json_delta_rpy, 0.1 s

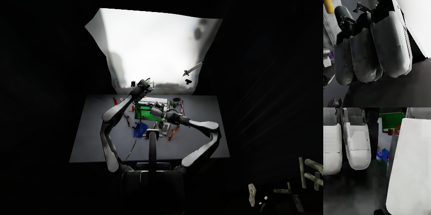R 537 -40 142, 70 -4 -71, -7 -100 -1, 30, tips 39 102 69, 43 47 74, 26 76 4, 40 74 -8, 53 73 -26. L 559 101 235, -40 17 -90, 81 -40 -44, 88, tips 31 -132 73, 32 -18 78, 20 -73 12, 33 -72 -2, 47 -71 -16. Camera -172 -18 1301, 51 -3 -86, -1 -100 2

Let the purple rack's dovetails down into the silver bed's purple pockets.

{"right": {"grip": 0.39}, "left": {"grip": 1.00}}
